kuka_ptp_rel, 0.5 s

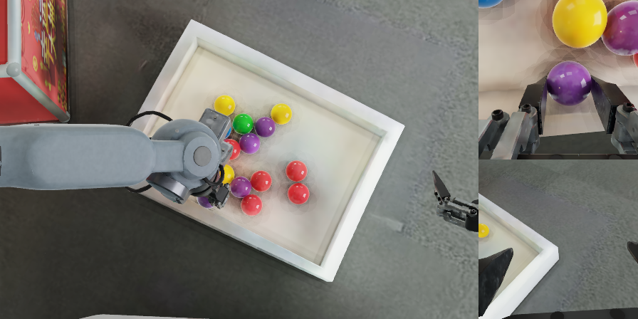R joints -120 49 44 114 33 -3 -7, 310 -340 240, 79 21 -58, 27 -96 1, 101. L joints 13 -61 77 -88 -119 31 -48, 267 55 45, -8 -6 -100, -41 -91 8, 38. Camera 122 -8 1188, 19 1 -98, 4 -100 0

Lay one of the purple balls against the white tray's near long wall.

L: GRIP(50.1)
